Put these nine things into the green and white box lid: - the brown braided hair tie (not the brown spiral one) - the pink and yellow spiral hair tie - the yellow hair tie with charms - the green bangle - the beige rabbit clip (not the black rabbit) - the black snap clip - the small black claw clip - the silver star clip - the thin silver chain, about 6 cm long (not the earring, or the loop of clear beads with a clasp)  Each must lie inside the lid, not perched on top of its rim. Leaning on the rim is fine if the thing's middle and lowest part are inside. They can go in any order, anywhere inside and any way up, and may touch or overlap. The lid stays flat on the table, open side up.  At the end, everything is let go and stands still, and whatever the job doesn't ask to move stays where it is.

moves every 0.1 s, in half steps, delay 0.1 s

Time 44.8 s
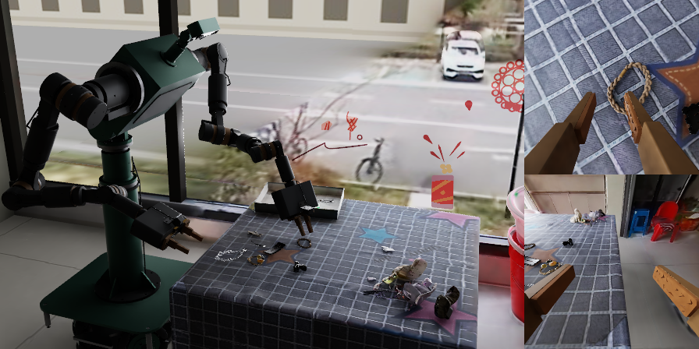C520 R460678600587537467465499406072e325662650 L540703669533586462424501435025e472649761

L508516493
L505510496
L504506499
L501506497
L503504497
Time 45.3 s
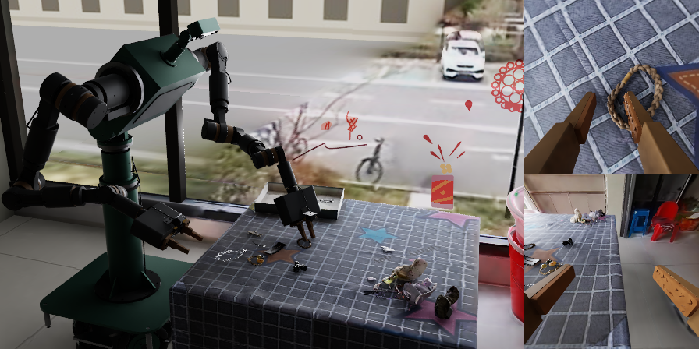C520 R460678600587537467465499406072e325662650 L541707668533586462424501435025e475647760

L502504499501500502480
L500506500501500502480e494496494
L500504500500500500489e492498495
hold
hold
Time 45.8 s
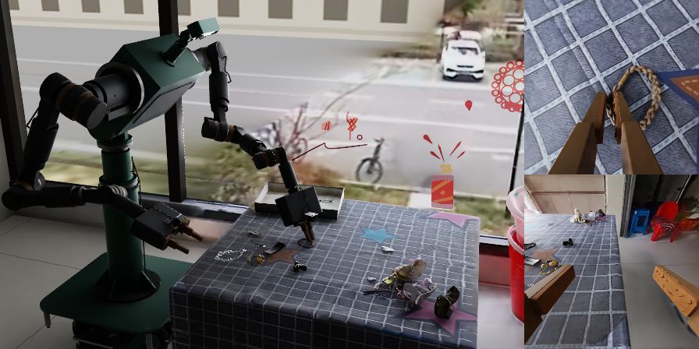C520 R460678600587537467465499406072e325662650 L542707667533586461424500435006e475646759

hold
L500476500500502500505
L500452500
L507432521
L514420540
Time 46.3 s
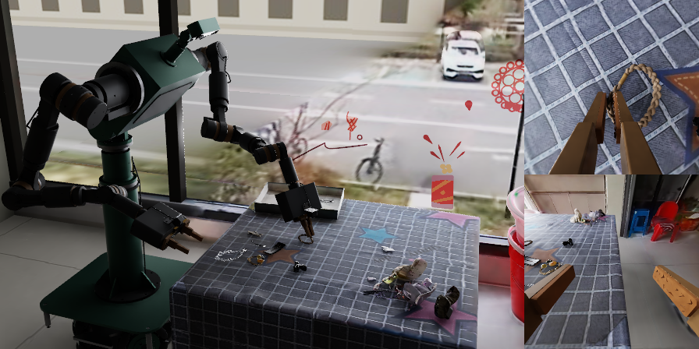C520 R460678600587537467465499406072e325662650 L542702669532587462424501436006e474647760

L525448574501498504500
L536474606504500505500
L542492623506500504500
L542492623506498504500e506530534
L545492624506498504500e512524534
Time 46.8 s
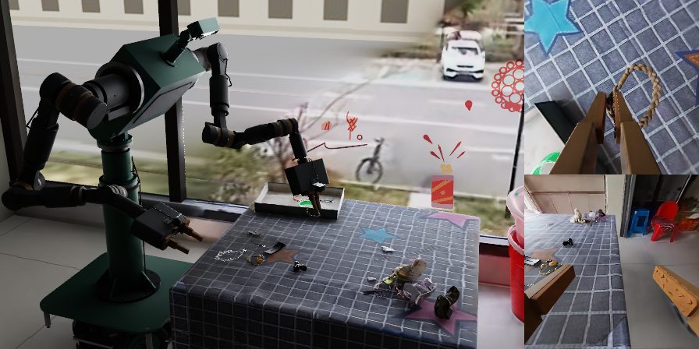C520 R460678600587537467465499406072e325662650 L550691694529589465423500436006e475654767

L542494623506500506500
L545492624506500504500
L546492628505498502500
L540506611
L537518597503500501500
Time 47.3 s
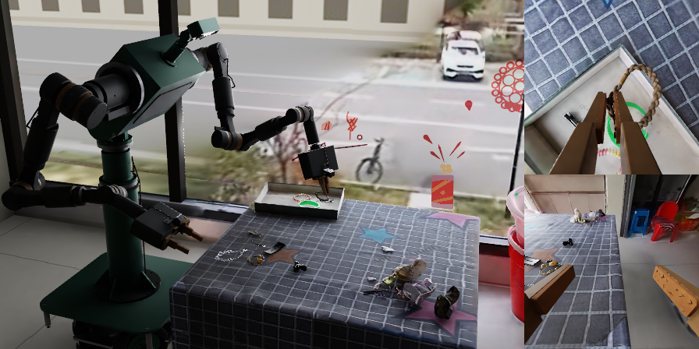C520 R460678600587537467465499406072e325662650 L561690727525592470423500436006e480659778

L524542568
L515560541
L503556520
L500540506
L498524501500500500515
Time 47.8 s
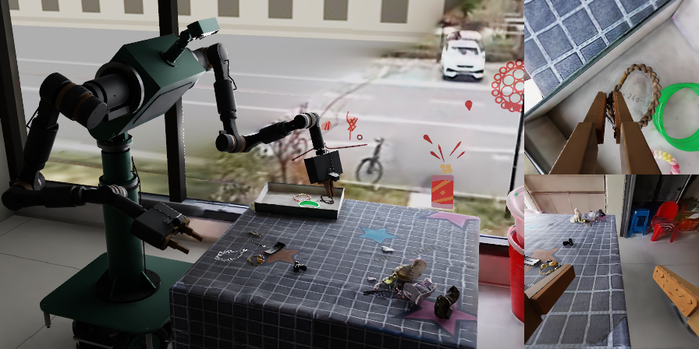C520 R460678600587537467465499406072e325662650 L566701740525592471423501436006e482664787

L498512501500500500515
L500504500500500500508
Le505502509
Le505502509
hold
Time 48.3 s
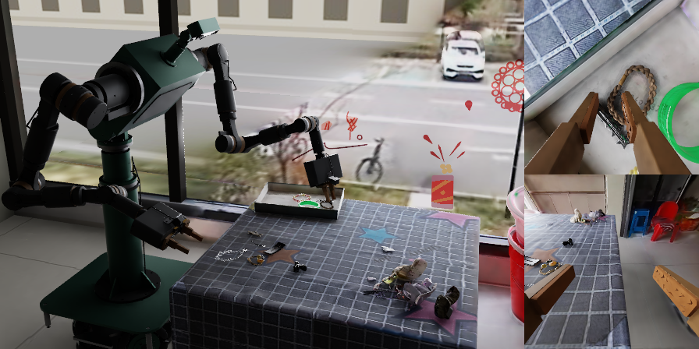C520 R460678600587537467465499406072e325662650 L566703740525593471423500436020e481665788

hold
hold
L499474498
L496450495
L482438468497502499500
L464438443497506499500
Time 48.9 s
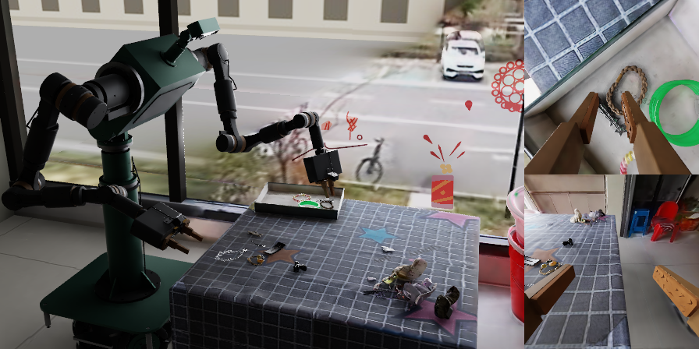C520 R460678600587537467465499406072e325662650 L564698739524593472423500436020e481664786

L445466413495516498540
L431494391492526496540
L422506384490530497536
L421506386489532498525
L418506385489536498513
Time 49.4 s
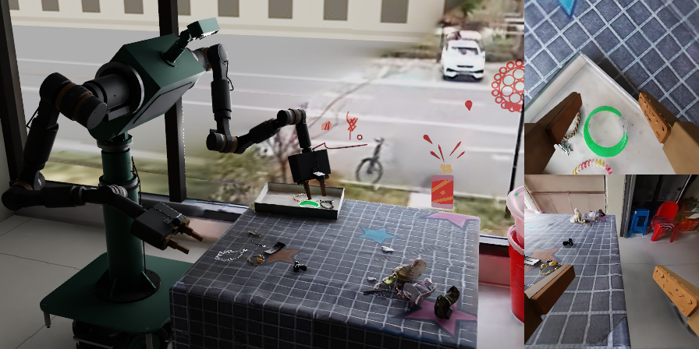C520 R460678600587537467465499406072e325662650 L549691714520590461412499452058e475662777

L423508387490536495500
L423508387490536495500
L419506387490536497500
L423510387490532497500
L428514388490528497500
